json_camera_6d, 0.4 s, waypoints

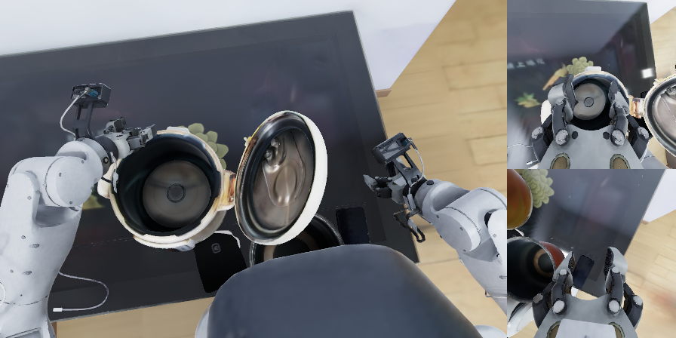R 283 7 805, -36 -31 88, 85 -49 17, 55. L -246 -84 757, 27 -42 86, 95 -1 -30, 59. Camera 1027, 0 -27 -96
{"right": {"position": [0.283, 0.007, 0.805], "rotation": [-0.377, -0.812, -0.446, 0.853, -0.492, 0.174], "gripper": 0.055}, "left": {"position": [-0.246, -0.084, 0.757], "rotation": [-0.136, -0.906, -0.401, 0.953, -0.009, -0.303], "gripper": 0.059}}

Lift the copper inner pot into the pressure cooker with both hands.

{"right": {"position": [0.216, 0.088, 0.831], "rotation": [-0.510, -0.855, -0.093, 0.817, -0.516, 0.256], "gripper": 0.055}, "left": {"position": [-0.121, -0.150, 0.833], "rotation": [-0.258, -0.966, -0.033, 0.961, -0.253, -0.113], "gripper": 0.058}}
